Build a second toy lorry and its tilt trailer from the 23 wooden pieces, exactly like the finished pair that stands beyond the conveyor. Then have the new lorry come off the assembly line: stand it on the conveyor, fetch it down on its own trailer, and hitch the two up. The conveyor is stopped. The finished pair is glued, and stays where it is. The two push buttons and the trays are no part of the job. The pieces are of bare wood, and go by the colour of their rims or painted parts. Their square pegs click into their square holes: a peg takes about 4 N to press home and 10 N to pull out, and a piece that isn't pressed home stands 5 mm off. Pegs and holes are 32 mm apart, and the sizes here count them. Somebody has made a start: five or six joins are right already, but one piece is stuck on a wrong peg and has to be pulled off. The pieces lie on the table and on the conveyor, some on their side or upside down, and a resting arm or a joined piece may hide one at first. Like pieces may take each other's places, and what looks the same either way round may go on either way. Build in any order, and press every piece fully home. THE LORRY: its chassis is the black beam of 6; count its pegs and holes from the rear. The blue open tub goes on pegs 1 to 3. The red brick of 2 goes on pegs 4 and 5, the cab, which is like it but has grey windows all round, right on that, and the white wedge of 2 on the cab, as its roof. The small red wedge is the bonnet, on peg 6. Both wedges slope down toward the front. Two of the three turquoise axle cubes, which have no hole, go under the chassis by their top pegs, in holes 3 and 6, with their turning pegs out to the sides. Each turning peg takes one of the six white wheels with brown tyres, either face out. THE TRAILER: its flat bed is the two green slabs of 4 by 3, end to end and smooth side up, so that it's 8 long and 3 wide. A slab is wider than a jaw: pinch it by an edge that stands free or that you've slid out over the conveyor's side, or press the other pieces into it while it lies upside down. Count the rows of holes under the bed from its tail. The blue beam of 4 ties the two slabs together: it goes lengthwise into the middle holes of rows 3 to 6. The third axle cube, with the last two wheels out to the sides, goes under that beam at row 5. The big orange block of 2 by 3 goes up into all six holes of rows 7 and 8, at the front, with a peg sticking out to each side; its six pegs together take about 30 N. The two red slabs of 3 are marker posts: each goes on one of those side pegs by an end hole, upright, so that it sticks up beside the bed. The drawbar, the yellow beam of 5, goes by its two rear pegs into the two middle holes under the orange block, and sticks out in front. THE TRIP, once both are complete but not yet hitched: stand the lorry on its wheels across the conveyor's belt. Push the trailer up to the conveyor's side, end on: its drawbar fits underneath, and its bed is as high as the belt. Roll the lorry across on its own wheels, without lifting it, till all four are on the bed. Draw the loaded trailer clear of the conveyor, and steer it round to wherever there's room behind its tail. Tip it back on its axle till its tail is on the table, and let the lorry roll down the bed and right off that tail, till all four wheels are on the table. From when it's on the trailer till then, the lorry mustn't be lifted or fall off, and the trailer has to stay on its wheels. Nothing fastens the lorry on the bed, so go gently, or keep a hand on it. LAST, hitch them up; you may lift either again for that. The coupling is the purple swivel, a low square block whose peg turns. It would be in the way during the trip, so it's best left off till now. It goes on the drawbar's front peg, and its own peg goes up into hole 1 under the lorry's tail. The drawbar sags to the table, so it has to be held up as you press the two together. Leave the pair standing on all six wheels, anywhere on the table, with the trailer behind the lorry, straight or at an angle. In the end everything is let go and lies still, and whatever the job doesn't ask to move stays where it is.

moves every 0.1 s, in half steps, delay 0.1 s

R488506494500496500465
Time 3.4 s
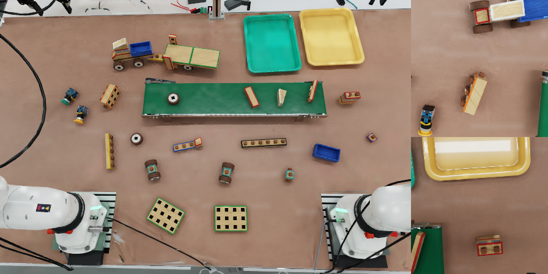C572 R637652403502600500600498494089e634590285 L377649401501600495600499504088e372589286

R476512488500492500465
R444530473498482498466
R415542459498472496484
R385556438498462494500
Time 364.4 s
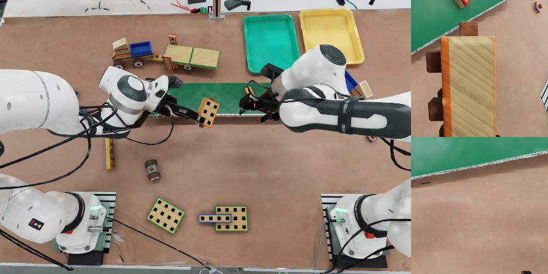C572 R530702335460592497590538478083e628585263 L491712334579559484548424457043e389590279

R504496498 L654532468501510462490
R506492494 L638538478500510466490
R504492492 L602534489502506472490
R504492492 L574526499502504478490
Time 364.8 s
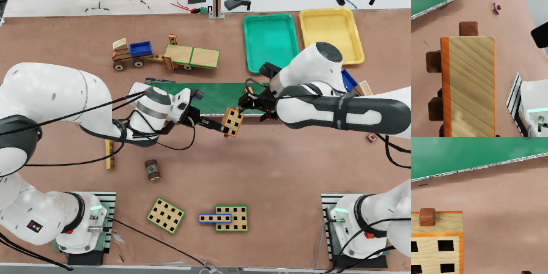C572 R530703336461592496590537478083e626585264 L512717327587544479532416457043e398597290

R504492492 L544512507504502484490
R504492494 L526496508504502490490
R506492494 L516486508506500492490
R506494494 L512480506506500492490
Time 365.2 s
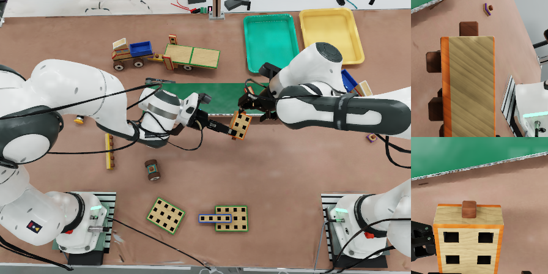C572 R529703335461592495590537478083e627585264 L518722327589540478528414457043e403603297

R506496494 L510482504506500492490
R506500494 L508484502506500494490
R506502496 L506486502504500494490
R504502496 L502490502
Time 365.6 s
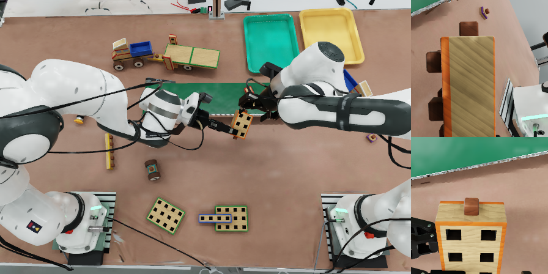C572 R530702335460592496590538478083e627585263 L520721327590539478526414455043e403603297

L498492504
L496494504
L496496504
hold
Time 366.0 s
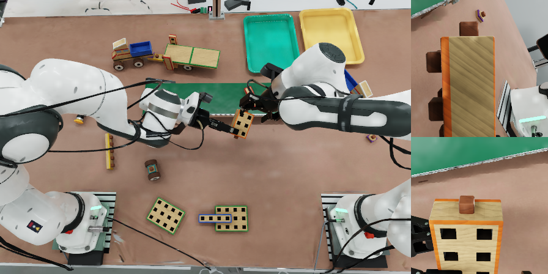C572 R530702334461592495590538478083e628585263 L520720327590538479525414455043e403603297

R498500504
L498500496
R498500504 L498500496
L498502496
R498500504 L498502496
R498500504 L498502498
L496502498
L496502498
L496502498
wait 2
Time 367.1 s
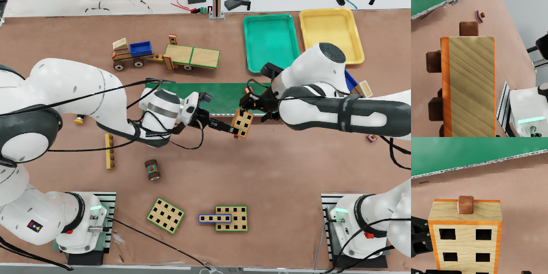C572 R530702334460592496590538478083e628585263 L520720327590537479525414455043e402603297

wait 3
R496508502
R494512502
R488526500
R484538500
R478552498
R472562498
R470564496
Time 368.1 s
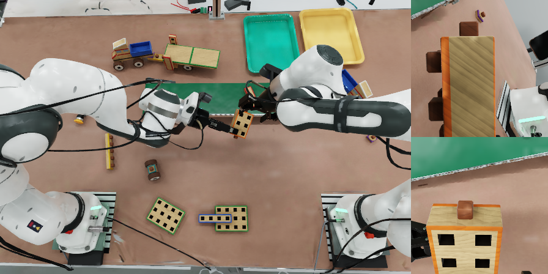C572 R530704335461592497590538478083e626585264 L520720327590537479525414455043e402603297

R468564496
R468556496
R468550498
R470540500
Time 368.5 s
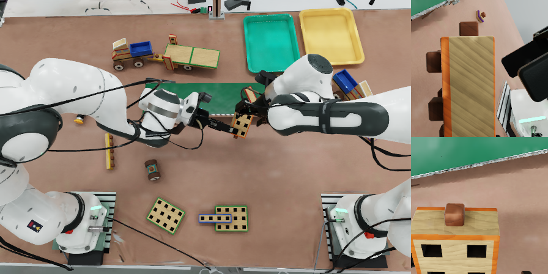C572 R527713334461592497590537478083e621586268 L520720327590537479525414455043e402603297

R472532502
R476524502
R480520502
R482516500
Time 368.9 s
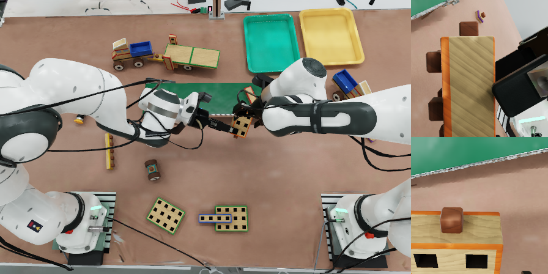C572 R526715334462592496590537478083e618587269 L520720327590537479525414455043e402603297

R482514500
R482514500
R482512500
R486512500
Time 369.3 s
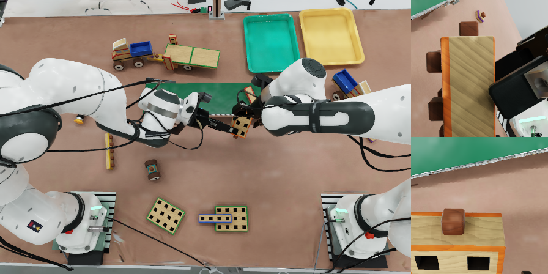C572 R525716334461592496590537478083e617587270 L520720327590537479525414455043e402602297

R492510502
R496506504
hold
R502498502
